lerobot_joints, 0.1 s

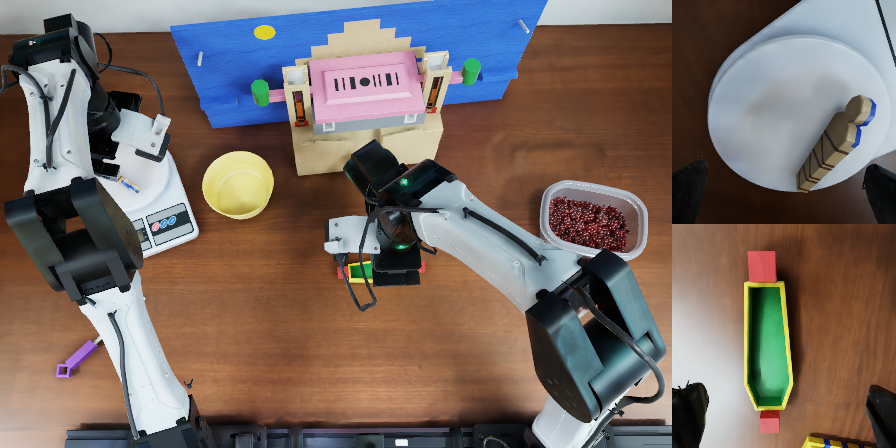R joints 36 108 77 -55 -3 -57, 285 -31 66, 3 8 -100, 100 6 3, 82. L joints 16 139 132 -81 -4 117, 455 397 91, 0 7 -100, -99 16 1, 94. Camera 29 38 895, 35 1 -94, -1 -100 -1
{"right_j1.pos": 35.5, "right_j2.pos": 107.7, "right_j3.pos": 76.5, "right_j4.pos": -55.3, "right_j5.pos": -2.8, "right_j6.pos": -56.9, "right_grip.pos": 87, "left_j1.pos": 15.6, "left_j2.pos": 139.1, "left_j3.pos": 132.2, "left_j4.pos": -81.5, "left_j5.pos": -3.7, "left_j6.pos": 117.1, "left_grip.pos": 99}

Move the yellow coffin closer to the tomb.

{"right_j1.pos": 36.4, "right_j2.pos": 110.9, "right_j3.pos": 71.4, "right_j4.pos": -49.0, "right_j5.pos": -2.7, "right_j6.pos": -56.0, "right_grip.pos": 86, "left_j1.pos": 16.0, "left_j2.pos": 135.0, "left_j3.pos": 121.3, "left_j4.pos": -74.1, "left_j5.pos": -3.7, "left_j6.pos": 117.4, "left_grip.pos": 100}
